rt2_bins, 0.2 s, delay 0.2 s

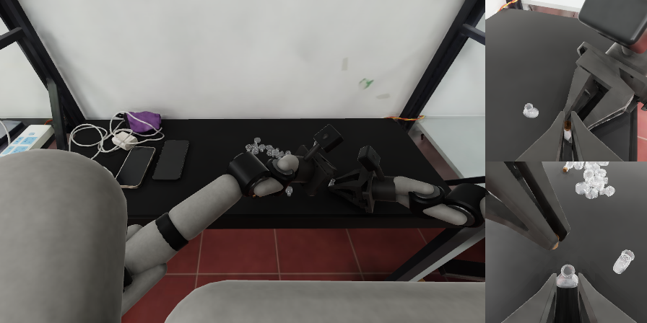R 450 -170 15, 42 79 -44, 88 -47 -1, 18. L 448 -149 71, 30 -86 -41, -94 -33 0, 6. Base. Camera 64 62 499, 70 1 -72, 1 -100 0

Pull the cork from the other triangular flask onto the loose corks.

0 128 128 127 128 128 128 220 128 132 130 128 127 128 252 128 128 128
